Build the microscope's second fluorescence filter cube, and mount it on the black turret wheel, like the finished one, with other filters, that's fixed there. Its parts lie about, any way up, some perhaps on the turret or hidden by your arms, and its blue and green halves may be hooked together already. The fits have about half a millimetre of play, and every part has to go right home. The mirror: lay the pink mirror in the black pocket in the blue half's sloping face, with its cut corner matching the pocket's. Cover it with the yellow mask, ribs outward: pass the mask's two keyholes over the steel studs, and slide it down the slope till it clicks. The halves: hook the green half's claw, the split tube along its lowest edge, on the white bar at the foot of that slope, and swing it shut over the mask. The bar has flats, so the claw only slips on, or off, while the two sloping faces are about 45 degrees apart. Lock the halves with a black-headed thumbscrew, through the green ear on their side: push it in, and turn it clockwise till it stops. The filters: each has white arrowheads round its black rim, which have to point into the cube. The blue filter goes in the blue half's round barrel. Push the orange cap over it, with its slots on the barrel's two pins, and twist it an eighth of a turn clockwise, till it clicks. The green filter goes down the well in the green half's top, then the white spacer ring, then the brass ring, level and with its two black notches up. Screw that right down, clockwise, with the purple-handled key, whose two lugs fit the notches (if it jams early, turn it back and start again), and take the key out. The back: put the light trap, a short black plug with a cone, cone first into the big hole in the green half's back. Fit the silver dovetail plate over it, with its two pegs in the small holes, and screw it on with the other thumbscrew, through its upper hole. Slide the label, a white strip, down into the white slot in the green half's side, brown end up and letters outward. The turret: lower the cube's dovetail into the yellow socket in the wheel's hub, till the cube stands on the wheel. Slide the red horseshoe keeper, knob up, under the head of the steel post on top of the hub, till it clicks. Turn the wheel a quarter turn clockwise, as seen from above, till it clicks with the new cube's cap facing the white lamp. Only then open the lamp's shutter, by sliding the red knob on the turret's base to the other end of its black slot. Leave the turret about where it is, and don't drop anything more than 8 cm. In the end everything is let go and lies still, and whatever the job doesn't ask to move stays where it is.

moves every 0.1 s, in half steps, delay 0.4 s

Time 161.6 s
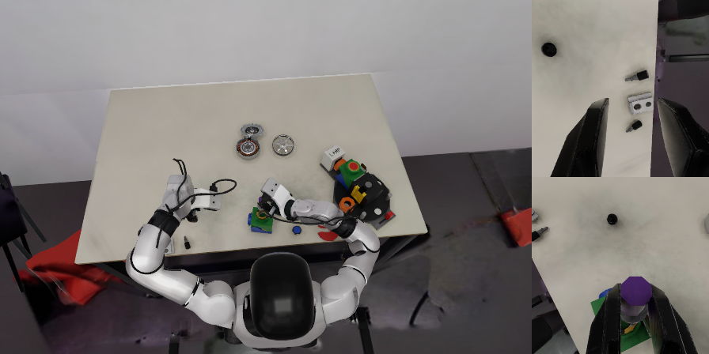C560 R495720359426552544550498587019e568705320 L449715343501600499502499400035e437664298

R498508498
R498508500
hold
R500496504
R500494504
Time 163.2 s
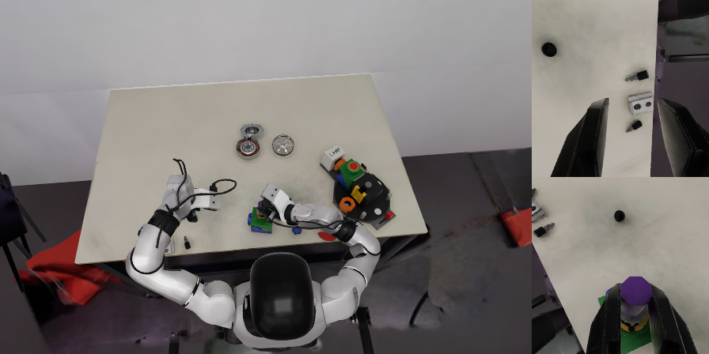C560 R495723357425550542548499588019e569707318 L449715343501600499502499400035e437664298

R502504498
R504510498500498500490
R506514496
R504512498
R502510496
R500506496
R500504496
R500504498
R500504496
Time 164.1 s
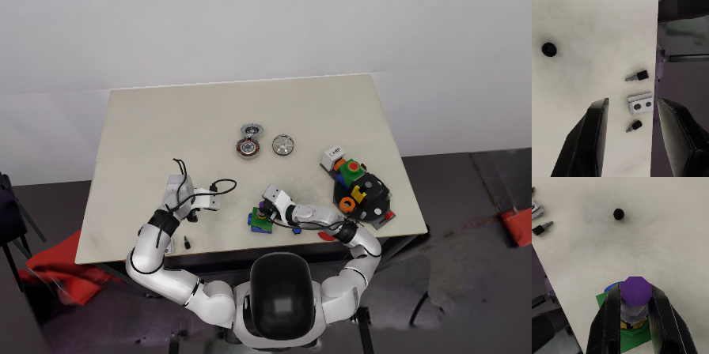C560 R496724357424550542548499588019e569708317 L449715343501600499502499400035e437664298

hold
hold
hold
hold
R500504500
R500510500
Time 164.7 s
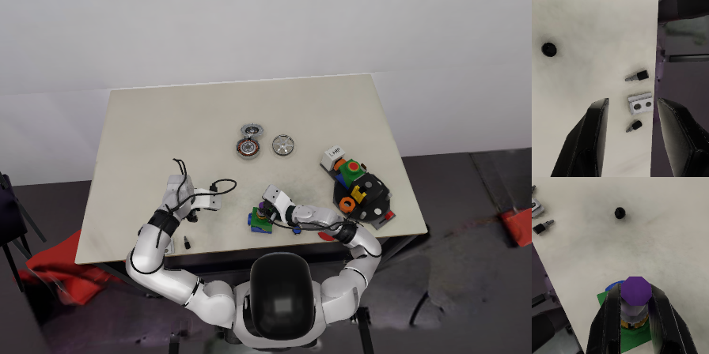C560 R495725357424550542548499588019e570708317 L449715343501600499502499400035e437664298

R500512502
R500512502
R498512502
R498512502
R498508502
R500504500
hold
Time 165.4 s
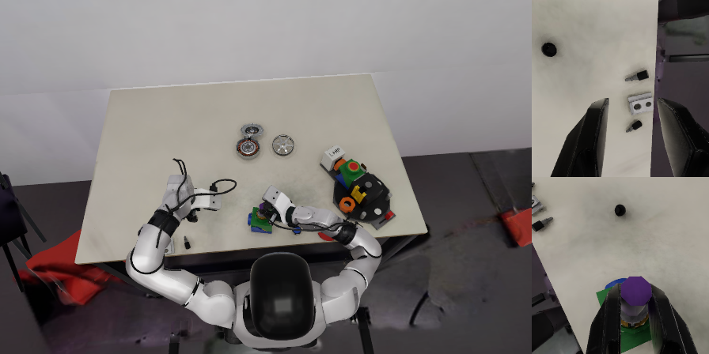C560 R496727357424550542548499588019e570709317 L449715343501600499502499400035e437664298

hold
hold
hold
hold
hold
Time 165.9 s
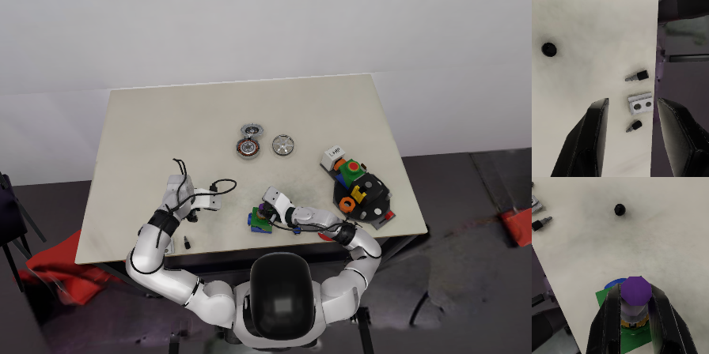C560 R495727357424550542548499588019e570710316 L449715343501600499502499400035e437664298

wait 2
R500502500500498500514
R500504500500498500510
R500502500500500500507
R500494502
R498494502
R498494500
R498494502
R498494502
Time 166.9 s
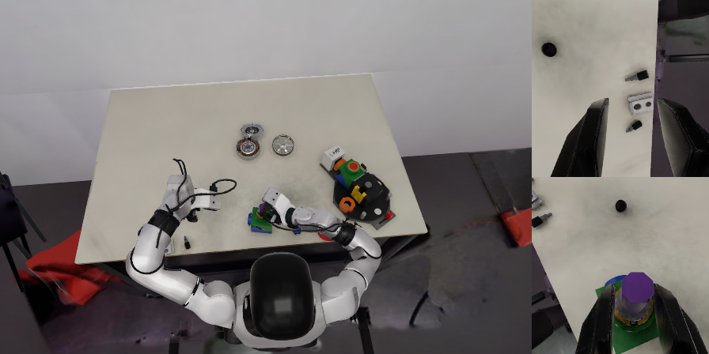C560 R496729357424551541548499588029e570710316 L449715343501600499502499400035e437664298

R500496502
hold
hold
hold
hold
R506496496
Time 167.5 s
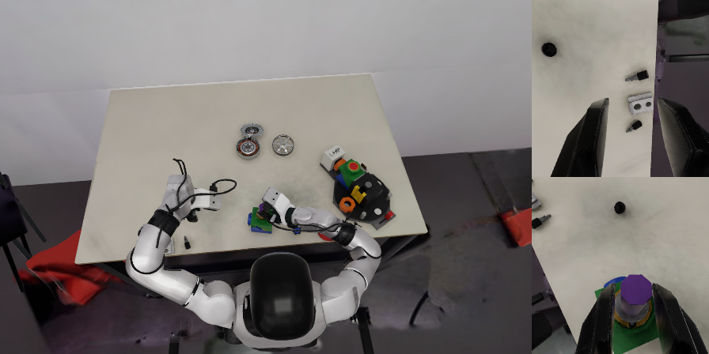C560 R495728357424550542547499588029e570710316 L449715343501600499502499400035e437664298

R512492493
R519488487
R523488483
R527486481
R527484479
R515494489500486508540
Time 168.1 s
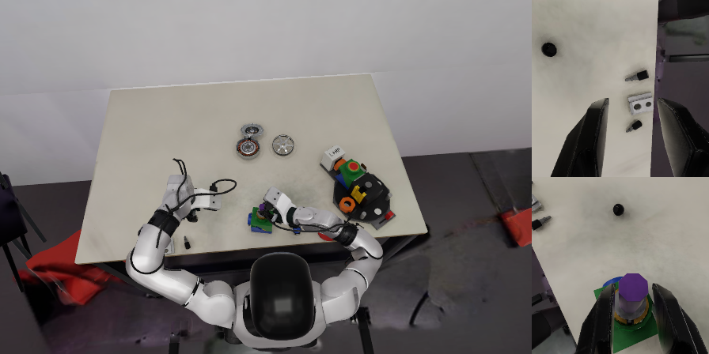C560 R497726356424549542548498588029e571709315 L449715343501600499502499400035e437664298

R500504496501472514540
R494516508507466520536
R493528510509466519517
R494542508507470516507
R496548506505476512500
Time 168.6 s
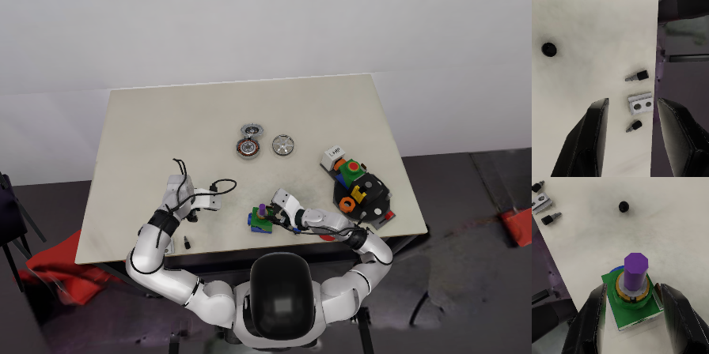C560 R501724353419546536541501591061e575708312 L449715343501600499502499400035e437664298

R498548504504480508500
R498542502504484506500
R500528500502490504500
R500524498500492502500
R498522498500492502500
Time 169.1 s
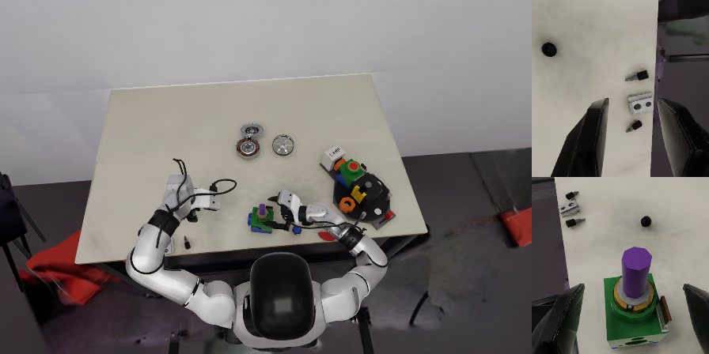C560 R499731355408533520521501598079e573713311 L449715343501600499502499400035e437664298

R496524498500492504500
R498522498500492504500
R498522498500492502500
R498522498500492502500
R498518496500494502500
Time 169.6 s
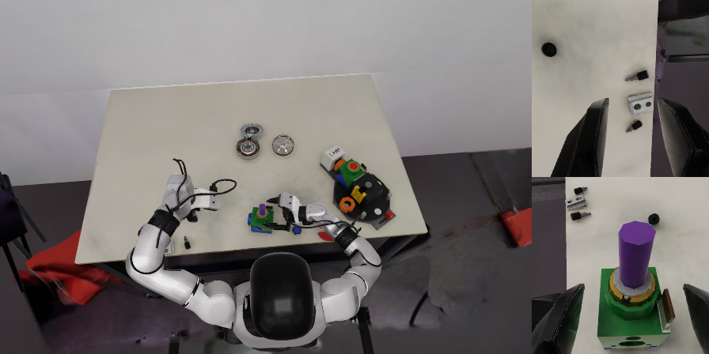C560 R499735355406530514515499599079e570716311 L449715343501600499502499400035e437664298

R500510496
R500506496
R498506494
R498506494
R498504494
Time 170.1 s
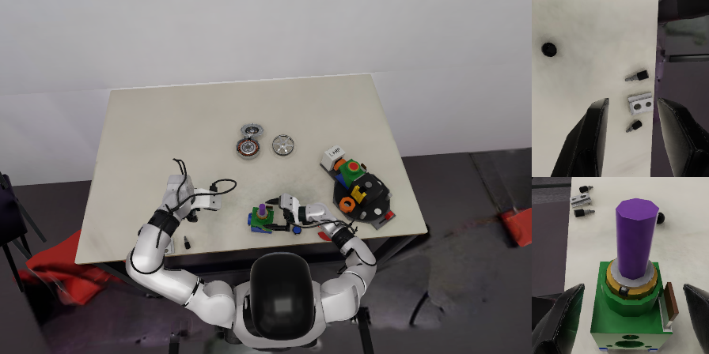C560 R499738356405528511511498599079e568718311 L449715343501600499502499400035e437664298

R498504496
R498502496
hold
hold
hold
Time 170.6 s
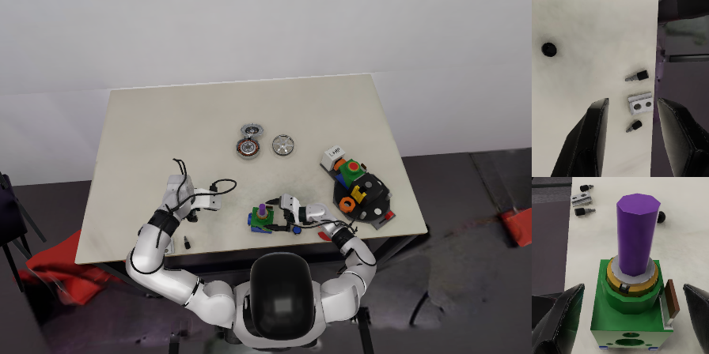C560 R499739355405528510510499599079e568718311 L449715343501600499502499400035e437664298

hold
R498514500
R496528502498502500500
R494544504
R496546504
R498542502
R500530502
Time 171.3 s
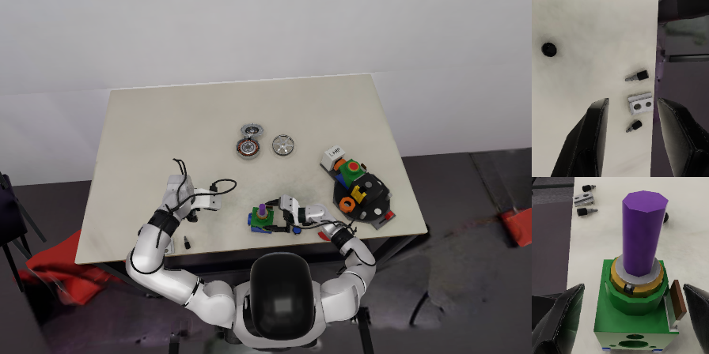C560 R498741355404528510510500599079e567719311 L449715343501600499502499400035e437664298

R500526500
R498522500
R498522498
R498522498
R498516498
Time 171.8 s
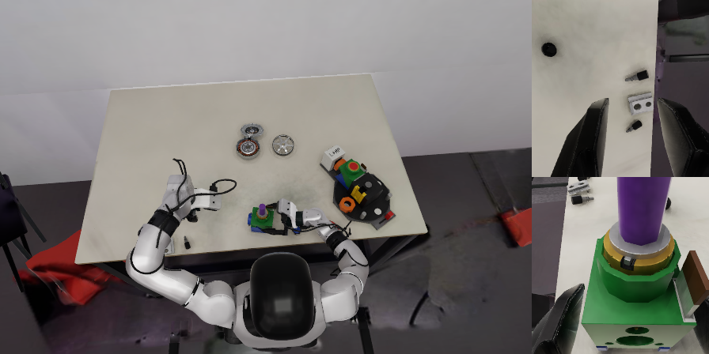C560 R497748355405528511511500599079e563722311 L449715343501600499502499400035e437664298

R498516498
R498516498
R498516498
R498510498
R498506498
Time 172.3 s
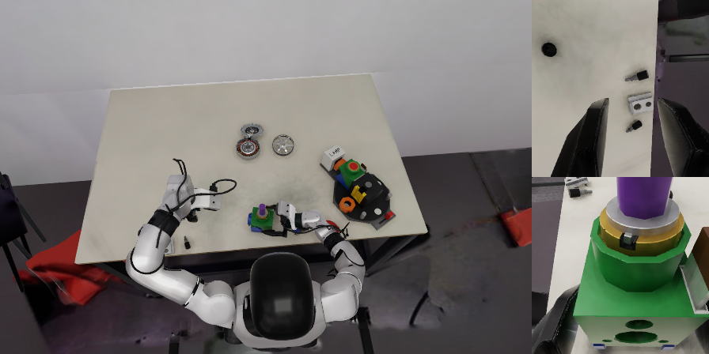C560 R497751356405528511511500599079e561724311 L449715343501600499502499400035e437664298

R498504498500498500470
R498504498500500500470
R498502498500500500482
R498502498500500498487
R498502498500498500487
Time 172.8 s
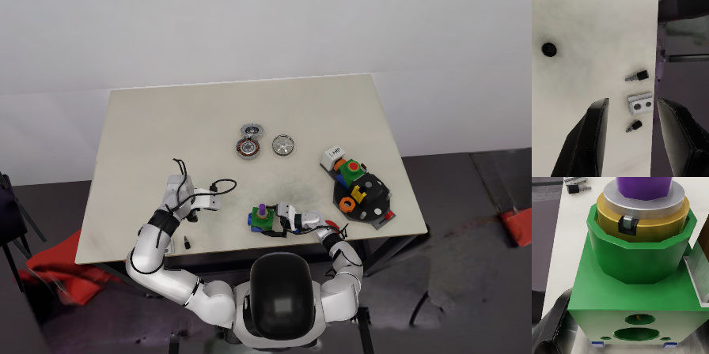C560 R497753355405528511511500599067e560724311 L449715343501600499502499400035e437664298

R500502498500498500487
hold
hold
hold
hold
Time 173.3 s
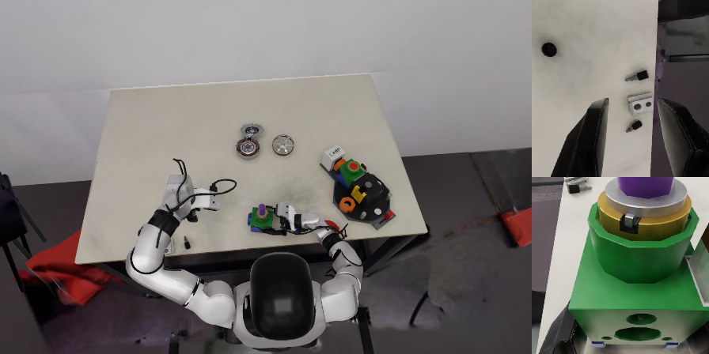C560 R497753355404528510511500599063e560724311 L449715343501600499502499400035e437664298

R500496500 L520498509506490494500
R500490500 L539498518511478487500
R500482500 L555494525513468481500
R500474500 L559492527515464477500
R494458504504504500490 L555492525513464477500
R488442505506506502490 L553494523513464477500
R463446516514514499490 L551494521513464477500
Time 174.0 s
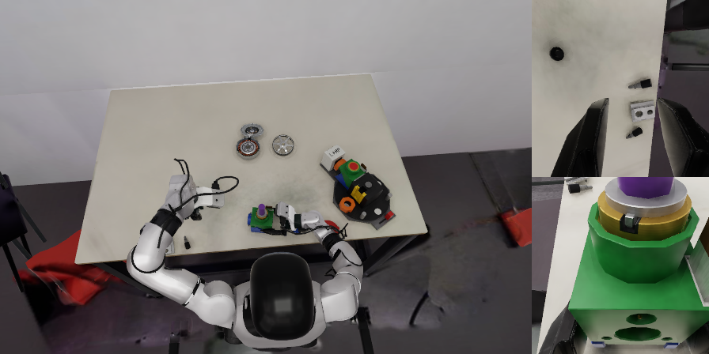C560 R497753355405529510511500599063e561724311 L454714346507600505512504401035e438663299

R442462527518522495490 L551492521513462477500
R438478535525526491490 L551496521513464477500
R444484533529526492490 L553500523513464477500
R452478531532526494490 L543514524511472481500
R458470530534524496490 L533522522507480486500
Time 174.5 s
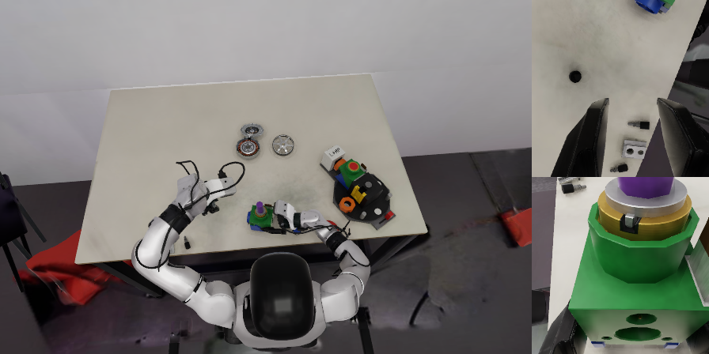C560 R494749357408535519519497598063e563722311 L465712352520596521540511409035e441662302

R469466522528516500490 L519520515504490492500
R475462521526514499490 L512506509504496496500
R475458521526514501490 L506498504
R475456521526514503490
R477458513520508505490
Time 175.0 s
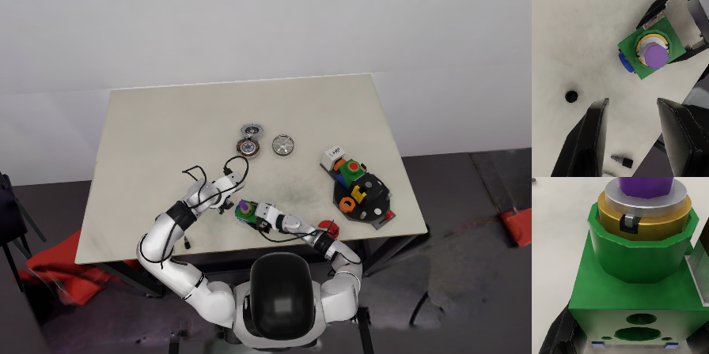C560 R486751362418539542536478591063e558724312 L473716357525592531558511419035e442664305

R479458513520508507490
R477458513520508507490
R475454513524508507490
R477456513522508505490
R479458513522506505490
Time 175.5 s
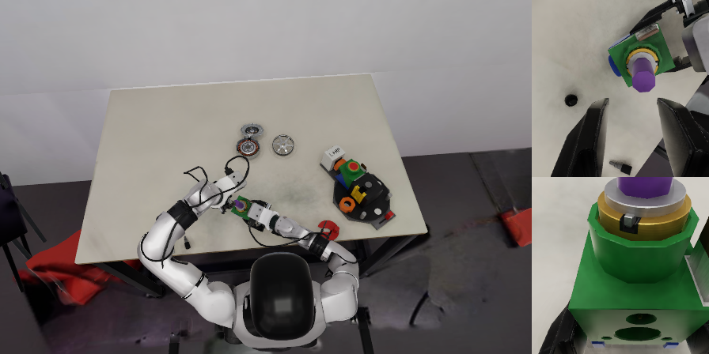C560 R484749365424537554544467584063e556725312 L474716357526591532558512419035e442664305

R481460509516502507490
R484464505512500509490
R488466505510500509490
R488466505510498509490
R488468505510498509490
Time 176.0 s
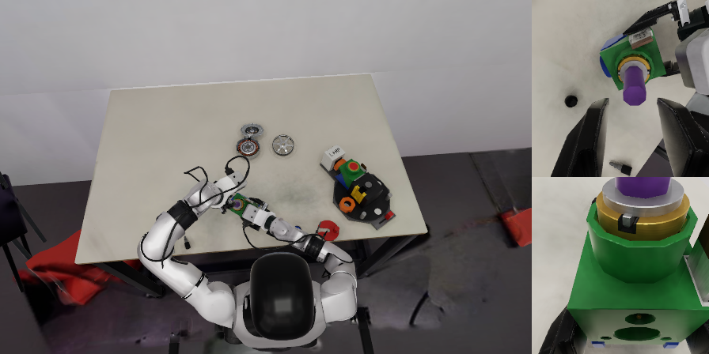C560 R482747367428533561548459578063e554726312 L474716357526591532558512419035e442664305

R488468505510498509490
R490472503508498506490
R496480504504500504490
R498486502
R498494502
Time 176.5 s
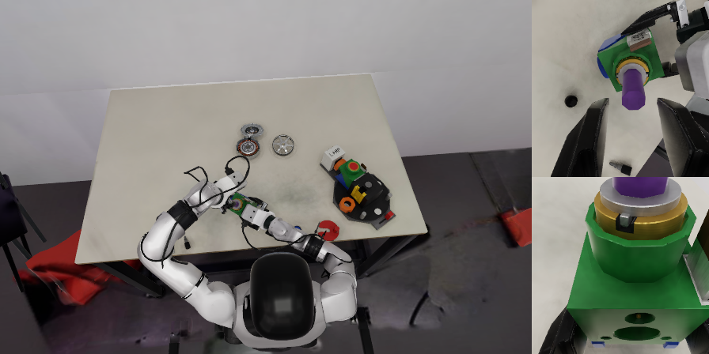C560 R481745367427530562548458577063e553725313 L474716357526591532558512419035e442664305

hold
hold
hold
hold
hold
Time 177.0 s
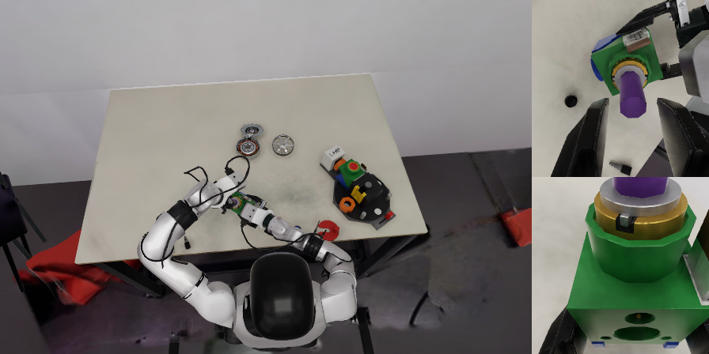C560 R480742367427527562549457576063e553725313 L474716357526591532558512419035e442664305

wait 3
L500508502
L500516504500498500500
L500514504
L502512502
L502512502
L502514502500498498500
L502516504
L502516504
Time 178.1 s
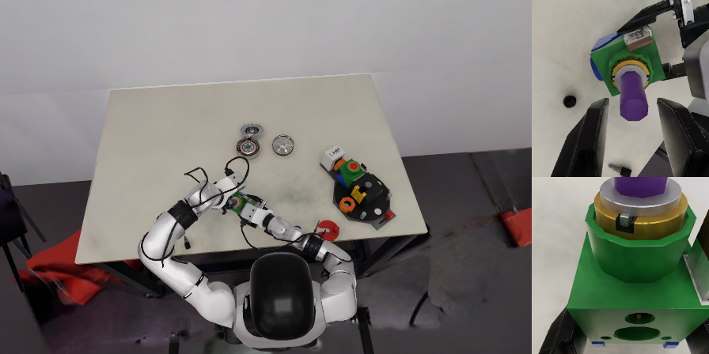C560 R480743367427528562549457576063e553725313 L474718358526591533559512420035e442665306

L500514504
L500508502
hold
hold
hold
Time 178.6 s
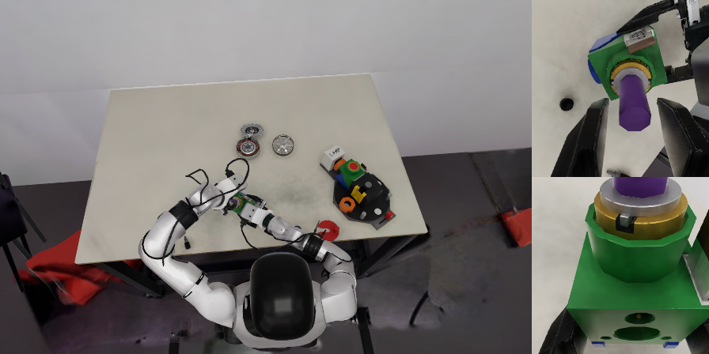C560 R480743367427528562549457576063e553725313 L474721359526591533560512420035e442666307

hold
L500504500500498498500
L500504500502498494500
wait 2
L500498502500500498494
L498498502500500500494
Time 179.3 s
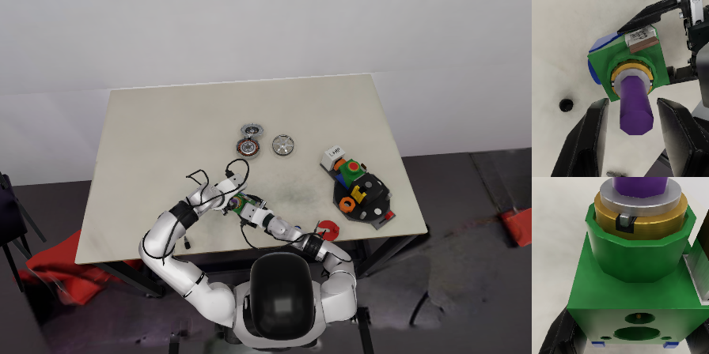C560 R480743367427528562549457576063e553725313 L474722359527591533560511421035e441667307

L498498502500500500488
L498498502500498500488
L498500502500500500488
L500500500500500500489
L500500500500500500494
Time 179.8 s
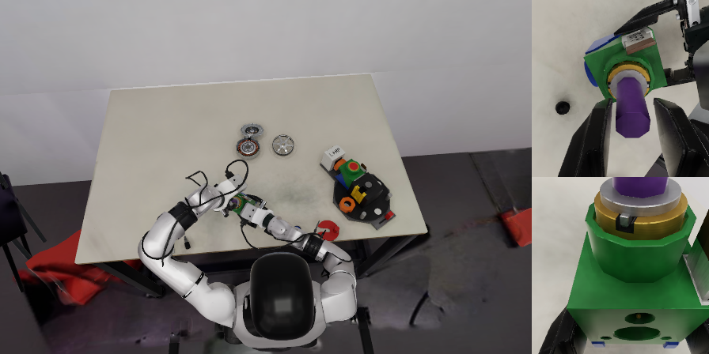C560 R480743367427528562549457576063e553725313 L475722359528590533560510421026e441667307

L500500500500500500494
L502504502500500500494
L504508504500500500504
L502508502513538515500
L500504502524576531500
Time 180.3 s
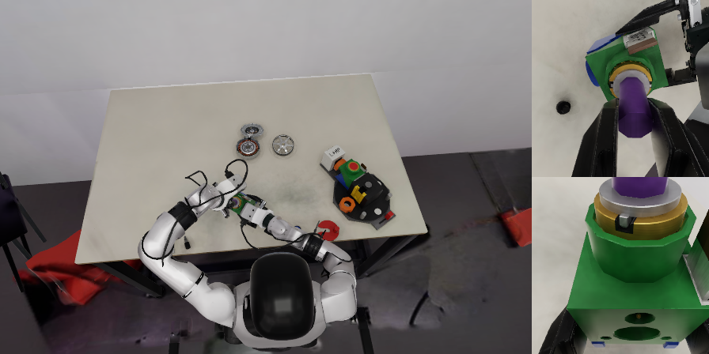C560 R480743367427528562549457576063e553725313 L474722359528590533560510421020e441668307

R498496498 L500504500534606544500
R498496498 L500504500533612548500
R498496498 L500504498533614548500
R498496498 L500504498533614548500
R498498498 L500504498534614546500e488520497
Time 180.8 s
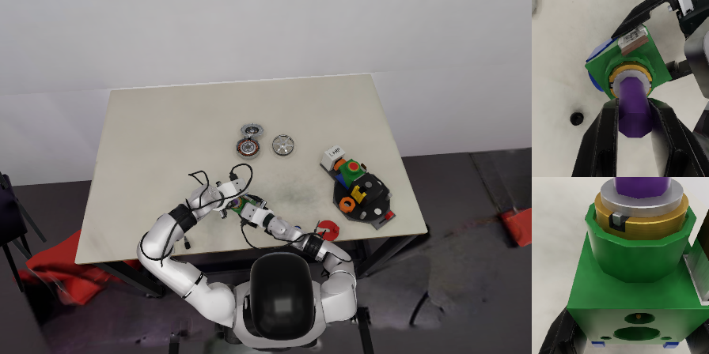C560 R480743368428529563549457576063e553725313 L475723359529590533528525408020e440668306

L498504498534612546500e492520502
R498498498 L498502498536612546500
R498496498 L498500498535612548500
L498502498534612546500
L498502498532610546500
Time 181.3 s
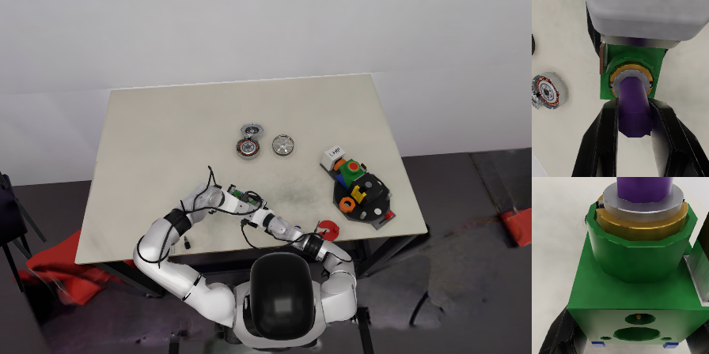C560 R480744368427529563549457576063e553725313 L475723359527590533443543430020e438670305

L496502498532610546500
L494502498532610546500
L494502498534610546500e503512510
L494502500533610548500e498514504
L496500502535610548500
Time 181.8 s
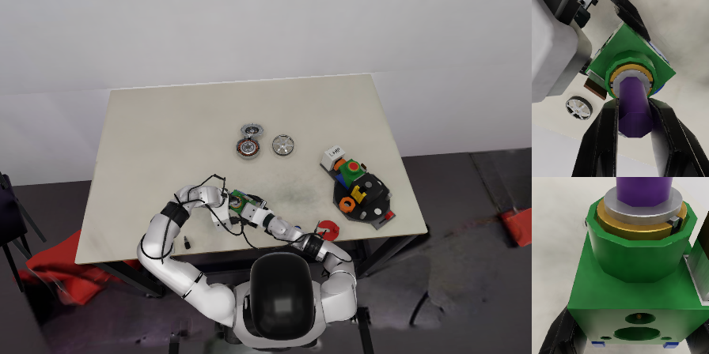C560 R480743368427528563549457576063e553725313 L475723359526590535403524510020e439671307

L496496502535612550500
L498498502535612548500
L498500502535614548500
R502506500 L494512496520574531500
R498520492496496496490 L487528489503534512500
